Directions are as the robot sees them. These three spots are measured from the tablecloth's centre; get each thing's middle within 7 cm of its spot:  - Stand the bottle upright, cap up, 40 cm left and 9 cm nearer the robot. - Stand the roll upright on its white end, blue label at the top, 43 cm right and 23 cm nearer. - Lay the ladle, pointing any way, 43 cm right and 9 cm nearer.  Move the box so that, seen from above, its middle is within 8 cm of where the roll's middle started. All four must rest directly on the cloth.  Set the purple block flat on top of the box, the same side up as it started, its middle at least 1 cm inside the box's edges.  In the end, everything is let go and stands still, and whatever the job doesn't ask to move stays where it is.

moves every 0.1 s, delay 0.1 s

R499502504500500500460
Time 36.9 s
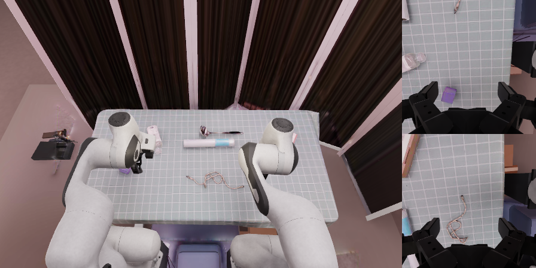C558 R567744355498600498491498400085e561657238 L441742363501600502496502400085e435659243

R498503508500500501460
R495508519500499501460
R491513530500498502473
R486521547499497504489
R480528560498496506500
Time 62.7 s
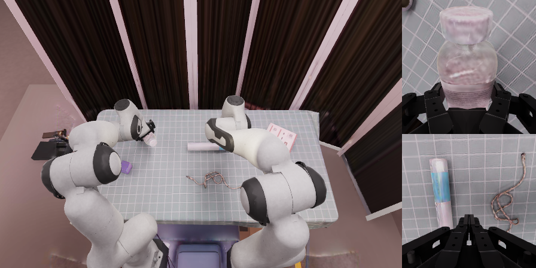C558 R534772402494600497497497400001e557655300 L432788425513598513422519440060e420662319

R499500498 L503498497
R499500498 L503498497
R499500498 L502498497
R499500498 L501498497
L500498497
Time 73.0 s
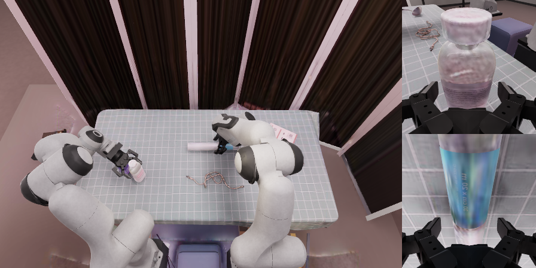C558 R525812421453588500501500400074e559678334 L422796375575548455449499414085e393679323

R500500500500501500460
R500500500500501500460
R500500500500501500460
R500500499500500500460
R500500499500500500460
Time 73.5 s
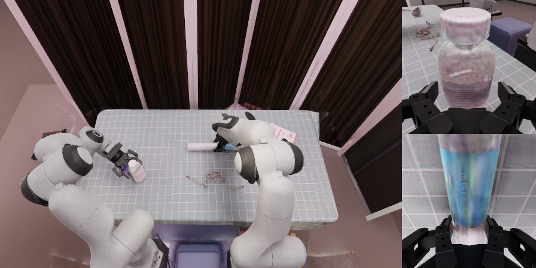C558 R525812421453588500501500400044e559678334 L422796375575548455449500414085e393679323

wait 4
R500496499
R500493499
R503482498500501498490
R505471496499501497490
R513452490499501492490
R520437483498502488490
R531425472498503482490
R538419463497503478490
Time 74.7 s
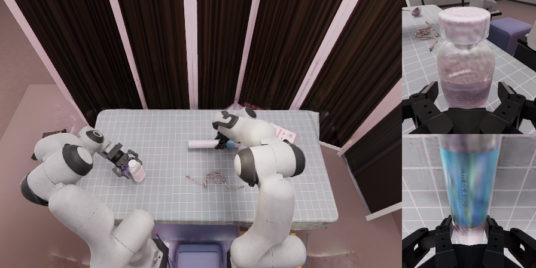C558 R528803421458591499500499400044e558673329 L422796374575548455449500414085e393679323

R543417455497504475490
R546418452497505474490
R547421452497505473490
R547424453498505473490
R548427454498505473490
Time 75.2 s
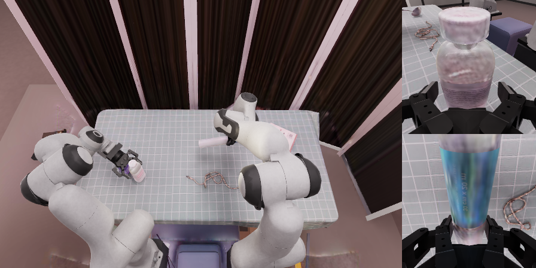C558 R542775410487599495496495400044e558658307 L422796374575548455449500414085e393679323

R548430455499505473490
R553440454499505473490
R557449452499505473490
R563465448499505473490
R567476445500505472490
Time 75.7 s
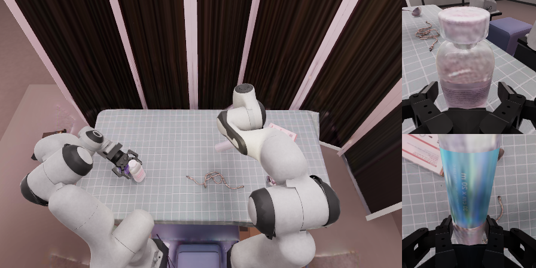C558 R560752396519598490490492401044e561652289 L422796374576548455449500414085e393679323

R572487442500504472490
R576493439500504472490
R577496438500504472490
R577497438501504472490
R573503440501503472490
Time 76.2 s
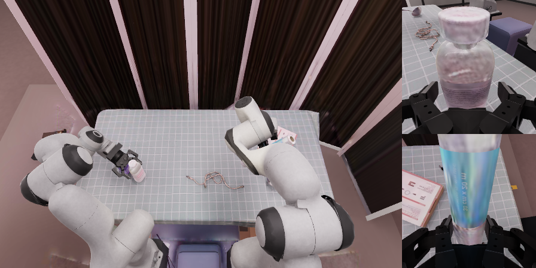C558 R585749377549586484483491402044e564650276 L422796374576548455449500414085e393679323

R570509442502503472490
R565521445501502471490
R562530448501502471490
R554538455501501473490
R548543462501501476490
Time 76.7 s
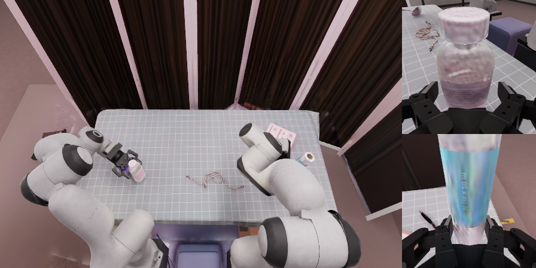C558 R610756356573565478476494403044e564650270 L422796374575548455449500414085e393678323

R538540474501500480490
R530536483501499484490
R519526494501499489490
R512517501502498493490
R507507505503498495490
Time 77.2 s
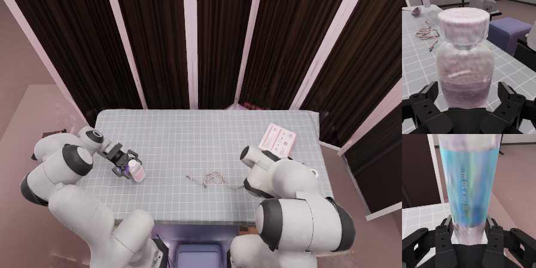C558 R621770345583550474472496404044e564650280 L422796374575548455449500414085e393678323

R506500508503497496490
R506497508504497496490
R506496508504497496490
R505497507503497496490
R505497507503497497490
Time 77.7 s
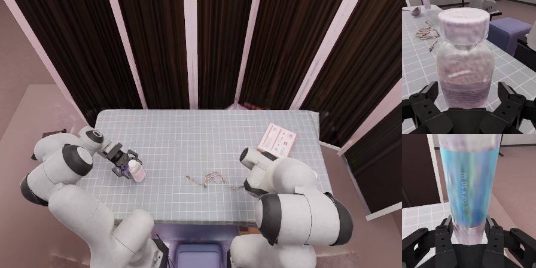C558 R621772345583549474472496404044e564650282 L422796374575548455449500414085e393678323

R505497507503498497490
R505497507503498497490
R505497506503498497490
R505497506503498497490
R505497506503498497490
R505497506503498497490
R505497506503498497490
R505498505503498497490
R503499503502498498490
R502500501
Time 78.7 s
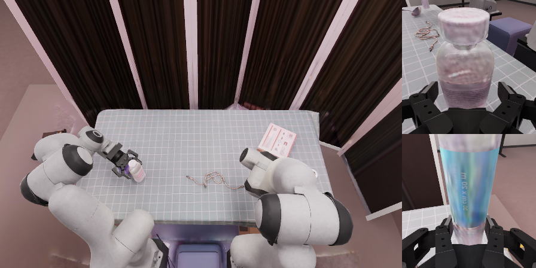C558 R622771346585547476474499404044e564650282 L422796374575548455449500414085e393678323

hold
hold
hold
R500502499
R500504499
R499507498
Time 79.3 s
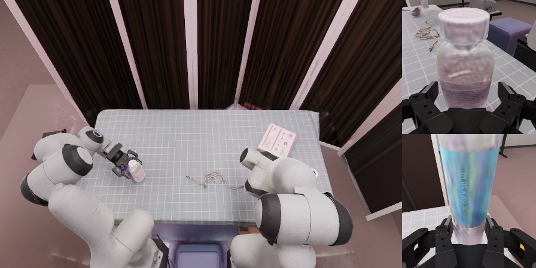C558 R623771347585547477474500403044e564651283 L422796374575548455449500414085e393678323

R499511498
R500513498
R500514498
R500514498
R500513498
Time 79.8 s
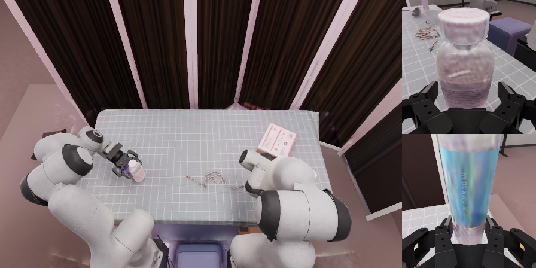C558 R622774347585547478475500403044e564651285 L422796374575548455449500414085e393678323

R500512499
R500509500
R501507500
R501506501
R501504501
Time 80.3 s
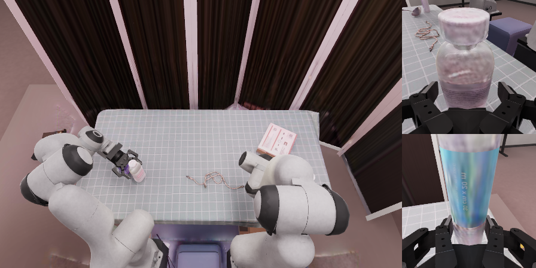C558 R622777346585547478475500403044e564651288 L422796374575548455449500414085e393678323

R501504501
R501504501500501500540
R501504501500501500540
R501504501500501500540
R501504501499500500533
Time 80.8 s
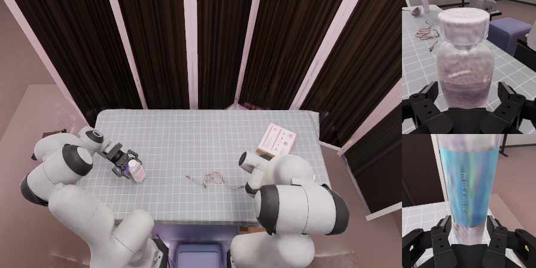C558 R622777346585547478475500403059e564651288 L422796374575548455449500414085e393678323

R500503501499500500521
R500503501499500500508
R500503501
R500502501
R500502501
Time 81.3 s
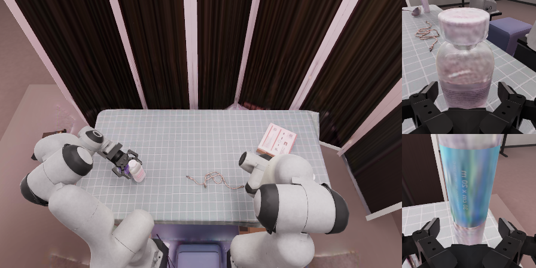C558 R622778346585547478475500403085e565652289 L422796374575548455449500414085e393678323

R500502501
hold
hold
hold
hold
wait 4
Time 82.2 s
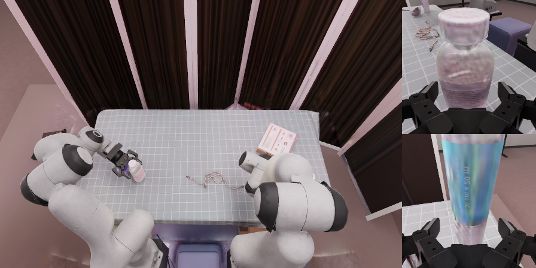C558 R623778346585547477475499403085e564652290 L422796374575548455449500414085e393678323

hold
R498498500 L499498501
R496497501 L497497502
R489493502 L491494506
R483490503 L486490509
R474485505 L477485514
R467480505 L471481517
R465478513500501503500 L466481519501500503500
R465478520500500505500 L463483519501499507500
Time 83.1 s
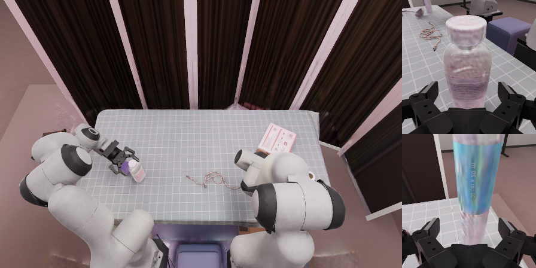C558 R617777350586547479475501403085e563652290 L417792378576549457450502414085e393678322

R472482532500499510500 L465489516503498513500
R479486540500499513500 L467492512504497517500
R487494553500499519500 L471497510506495524500
R493503564501498522500 L474500507508494530500
R500511572501498525500 L479503502509493534500
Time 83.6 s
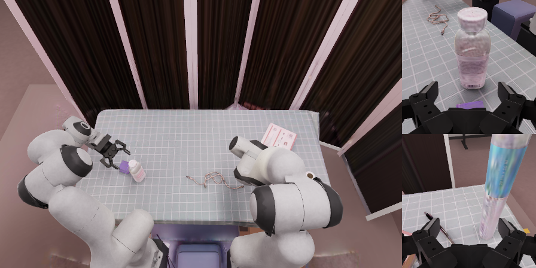C558 R608773365580558483478501402085e562652291 L406790386570564466454503411085e395674320

R505517577500498526500 L482503497510492535500
R511521577500498526500 L485502495509492534500
R516521578500497525500 L485502494508492533500
R524521574501496525500 L487502494507493529500
R531519570501496525500 L488501495506494524500
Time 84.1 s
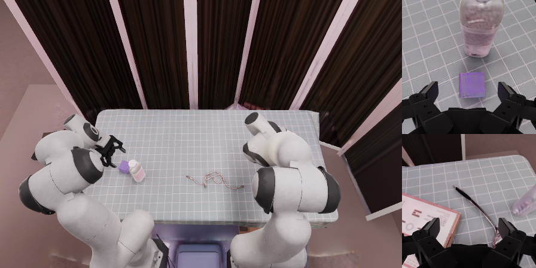C558 R611778392558580489482499402085e567656304 L399792390542589485463502407085e409662312

R543517564502495525500 L492501495503495518500
R552515560503495525500 L493500495501496513500
R559514557503495525500 L495500496500497509500
R562513556504494525500 L496499497499498506500
R558512555504494524500 L497499497498498504500
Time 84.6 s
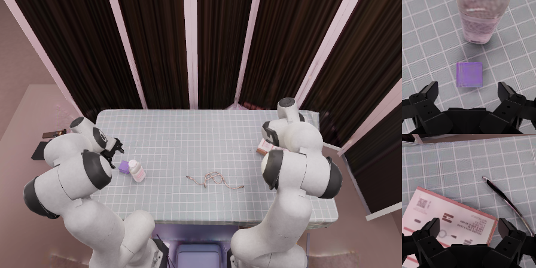C558 R629785412531595493486497401085e578666319 L397792389527596493466502406085e416658308

R554511555504494523500 L497499498498498503500
R543509548503495520500 L497498498498498503500
R534506544503495518500 L498498499498498503500
R521501536503495513500 L499498499498498503500
R512497530503496510500 L499498499498498503500
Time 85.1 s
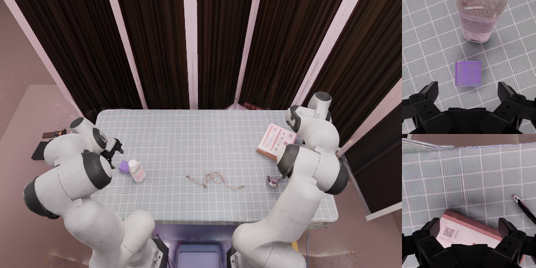C558 R650791425507600497490498401085e594682329 L396793389526596493466502406085e416658308

R503493522503496507500 L499498499498498503500
R497490515502496505500 L499498499498498503500
R494488511502496504500 L499498499498499503500
R493487508502497504500 L499498499499499503500
R494487506502497503500
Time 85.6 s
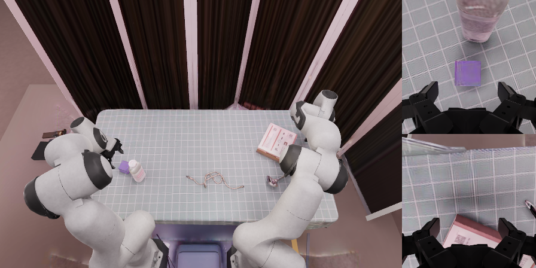C558 R653793430503600498491498400085e598689332 L396792389525596492467501406085e417658308

R494488506502497503500
R495489505502497503500 L499500498
R495489505502497503500
R495489505502497503500
R495489505502497503500
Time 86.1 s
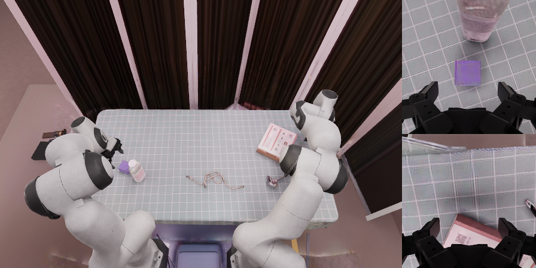C558 R653793430503600498491498400085e598689332 L396792389524597493468501405085e417658308

R494489505502497503500
R495489504501497503500
R496491502
R497493501
R497495501
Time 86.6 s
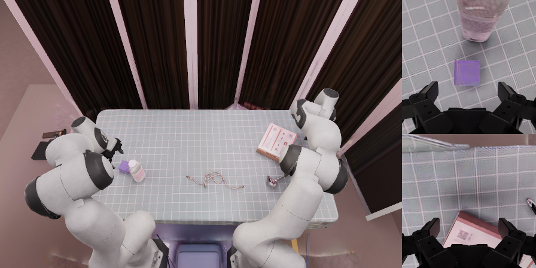C558 R652791432501600499493499400085e598689332 L396792389524597492468500405085e417657308

R498496500
R498496500
R497496500
R497496500
R498496500
R498496500
R497496500
R498496500
R498496500
R498496500
R497501500 L501504500
R496506500 L501508500500501500500
R495519500 L504520499499502500500
R493532500 L506531499499503499500
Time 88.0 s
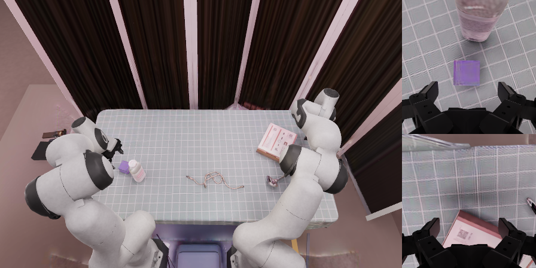C558 R652792431500600499493499400085e598689332 L396793388523597492467500406085e417658308

R493544501 L509542499
R493551501 L511550501
R491545501 L511549502
R490536501 L509544503
R485521502 L506533504
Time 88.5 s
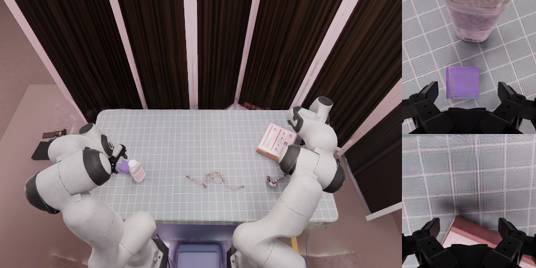C558 R650807431499600498493498400085e600695335 L399804386522597491465499406085e414660312

R481510502 L503523504
R474501502 L501514505
R468498501 L500509505
R459495499501502498500 L500507506
R453493496501502498500 L500507506
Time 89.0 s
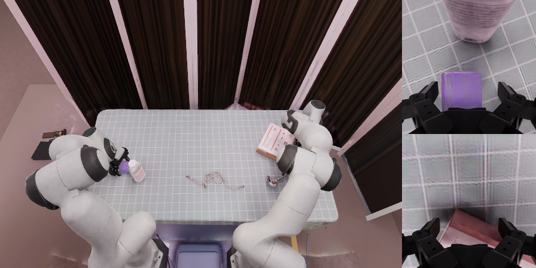C558 R644813433498600499495499400085e598697337 L400810386523597491465500406085e411663315

R448492494501502498500 L500507505
R444492492 L500507505
R443492491 L500507505
R443492490 L500507505
R444492490 L500507505
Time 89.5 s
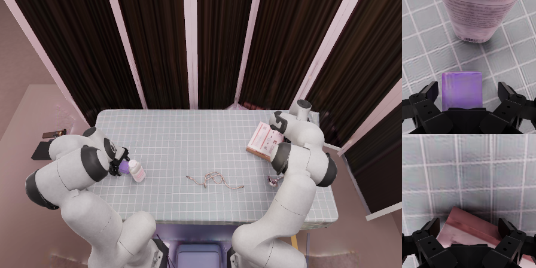C558 R626813434498600500495500400085e592692337 L400810386523597491465500406085e411663315

R445492489 L500507505
R446492489 L499506505
R446493489 L499505505
R446493490 L499502505
R447492490 L499500504
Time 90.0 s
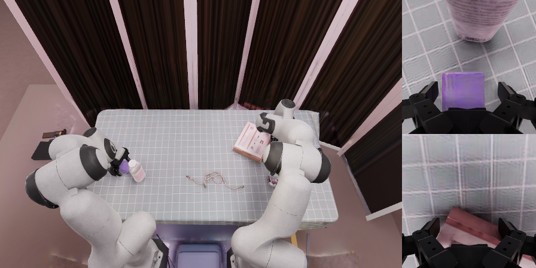C558 R607813434498600499495499400085e584687337 L400811386524597491465500406085e410664316

R447492490500502498500 L499499503
R448492491501502498500 L499499502
R449492491501502498500 L499499502500500500460
R449492491501502497500 L499499501500500500460
R449493490501501497500 L499499501500500500460
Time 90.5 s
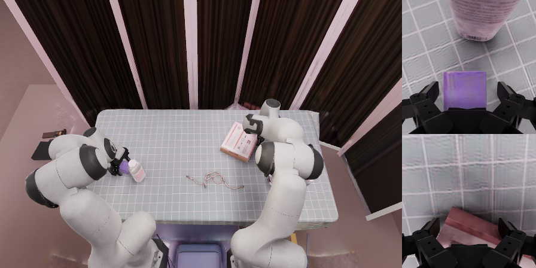C558 R588813434498600499494499400085e577684337 L400812387524597491465500406075e409664317

R449493491501501497500 L500499501500500500460
R449493491501501497500 L500499501500500500460
R450493491501501497500 L500499501500500500460
R450493492501501497500 L500499501500500500460
R451493492502501497500 L499499501500500500460
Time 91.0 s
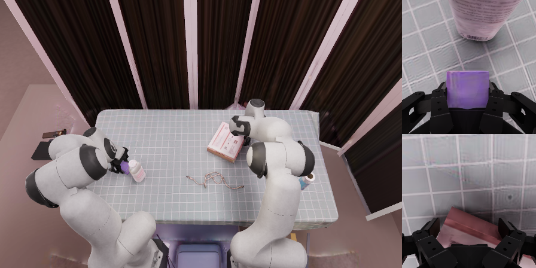C558 R569813434498600498494498400085e570683338 L400812387524597491465500406046e409664317

R454493492502501497500
R459494492502501497500
R466494492501501497500
R479494493501501497500
R484494493501501497500
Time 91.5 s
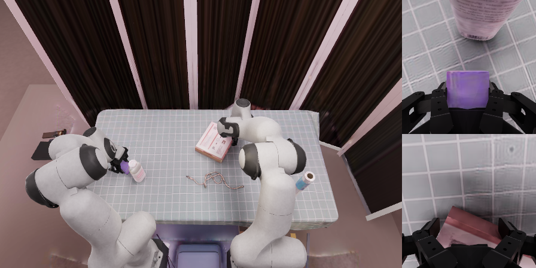C558 R552813434498600499494498400085e563683338 L400811387524597491465500406046e409664317

R487494494501501497500
R487494494501501497500
R486494494501501497500
R486494494501501497500
R488494495501501497500
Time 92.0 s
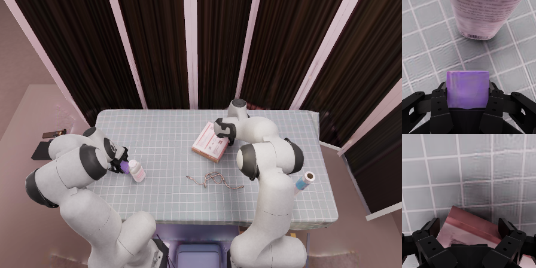C558 R548812434498600499494498400085e561683338 L400811387524597491465500406046e409664317

R488495495501501497500
R488495495501501497500
R489495495501500497500
R492495495501500497500
R494496495501501497500
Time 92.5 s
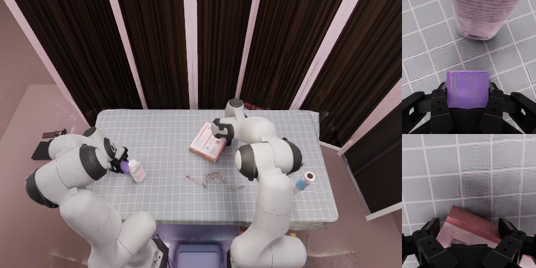C558 R545812433498600499494499400085e560683338 L400811387524597491465500406046e409664317

R496496496501501497500
R497496496501501497500
R497496496501501497500
R497496496501501497500
R497496496501501497500
R497496496501501497500
R497496496501501497500
R498496496
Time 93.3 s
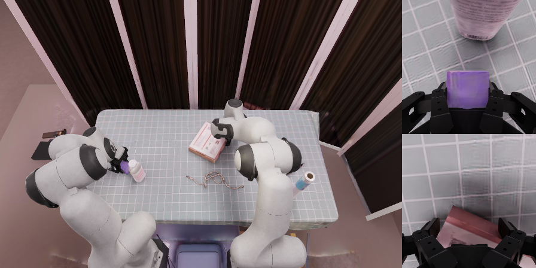C558 R544812433498600499493499400085e560683338 L400811387524597491465500406046e409664317

R499496496
R501497496
R503497496
R504498496
R504498497
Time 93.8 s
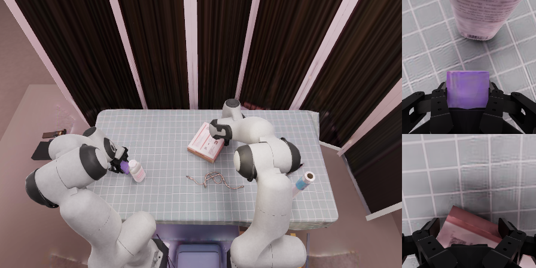C558 R542812433500600499493499400085e559682337 L400811387524597491465500406046e409664317

R504498497
R504498498
R504499498
R506498498 L500497499
R507496498 L500493499
R511492498 L503483503
R515487498 L505473507
R520477498 L513459518
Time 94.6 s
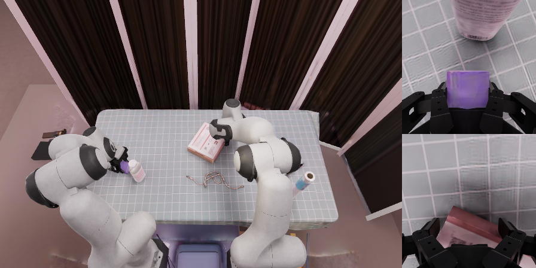C558 R543811433500600499492499400085e559681337 L400811388524597490465499406046e410664317

R523468497 L520448527
R529458495 L531440540
R534450493499500501500 L539438550502498501490
R541445490499502501500 L548443554502497500490
R545443487499504501500 L554450554502497499490
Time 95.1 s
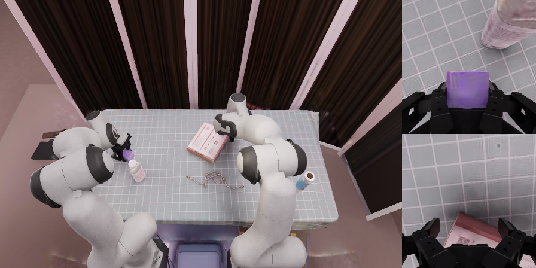C558 R550799434502600500490501400085e561676332 L407795400522597490464498407046e416662316

R552451484499506502500 L562462548501497498490
R557459481499508503500 L568471543501497497490
R560473479499508504500 L576483537500497497490
R560484479499509504500 L582492534500497497490
R552496481499507504500 L586499532500497496490
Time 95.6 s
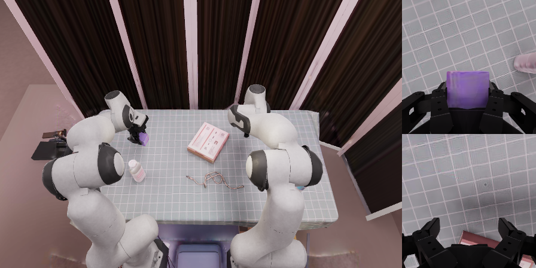C558 R571782430503600500479501402085e566667322 L430782417520598492466499406046e423662319

R544503484499506503500 L587502531500497497490
R529506488500503503500 L586502532500497497490
R518505492500502504500 L585502534501498498490
R508503496501500504500 L584501535
R503501498501499504500 L585501536501498498490
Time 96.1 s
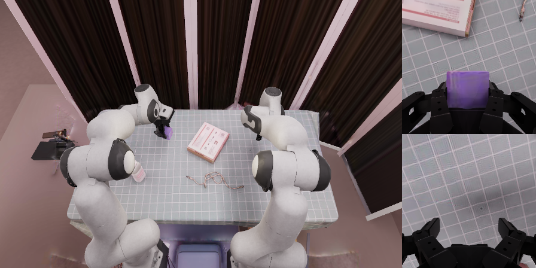C558 R585782425503600499471500404085e570665320 L462782426522597491468498405046e429666327

R501500500501498503500 L584502534501498498490
R501500500501498503500 L584503532
R501500500501498503500 L579506520500498499490
R501500500501498503500 L575509508
R501500500501498503500 L566515491
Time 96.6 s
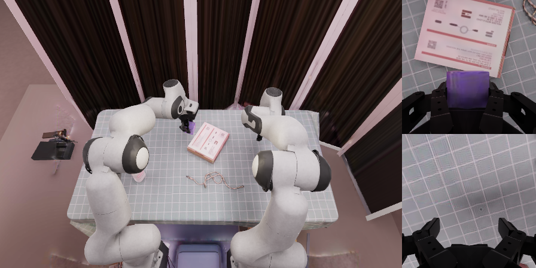C558 R586782424503600499470499404085e570665320 L494783434523597492470499405046e438674338

R501500500501499503500 L559519479501498499490
L545523476
L534527474502498499490
L519527480
L509526487
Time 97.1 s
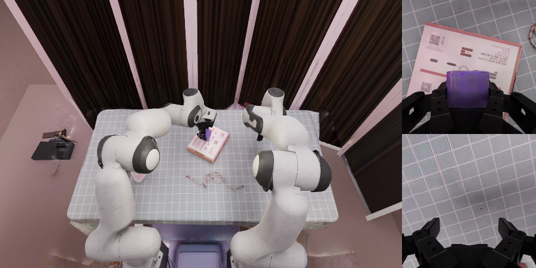C558 R586783424501600499471499404085e570665320 L514792427523597491471498404046e445678341

L502520494
L500514499
L501508500
L502503500
L503500500
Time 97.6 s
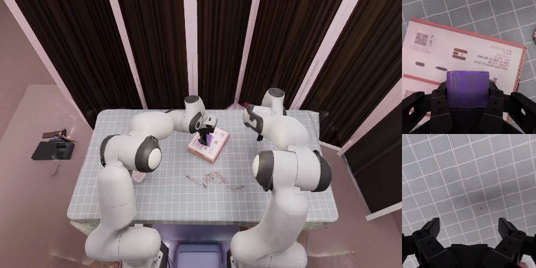C558 R586783424500600499471499404085e570665320 L515800424523597490472497404046e446680342

L503498500
L503498500
L503498500
L503498500
L502498499
L501499498
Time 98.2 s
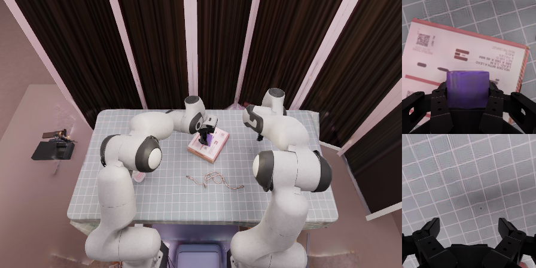C558 R586782424500600499471500404085e570665320 L516800425524597492472499404046e446680343

L500498497
L499498497
L499497497
L499497497
L499497497
L499497497
L499497497500500501539
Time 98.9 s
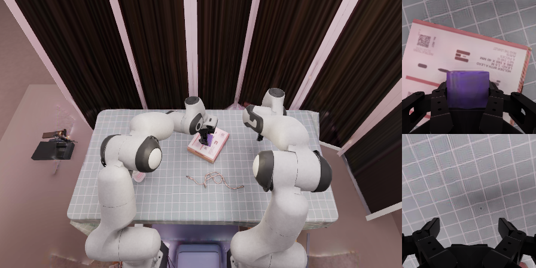C558 R586782424500600499471500404085e570665320 L516800425524597493472499404046e446680343

L499497497500500501539
L499498498500500500539
L499498499500500500532
L498498500500500500519
L498497501500500500507
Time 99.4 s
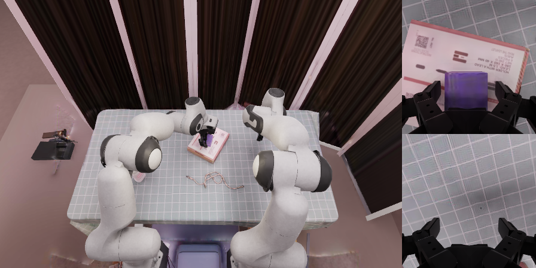C558 R586782424500600499471499404085e570665320 L516800424524597492472499404081e447680342

L498497501
L498497501
L498497501
L498497501
L498498501
L498498501
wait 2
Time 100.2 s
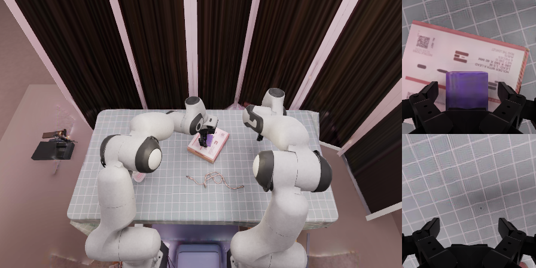C558 R586782424500600499471499404085e570665320 L516799424524597493472500404085e447680342

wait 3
L498497500
L498494500
L498484499
L497475499
L496461496
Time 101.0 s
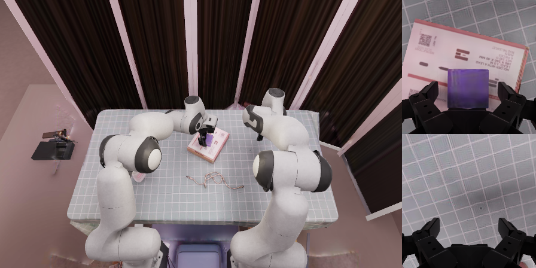C558 R586782424500600499471499404085e570665320 L515798425523597493472500404085e446678341

L495450492
L493446486
L491445479
L491454475
L491463473
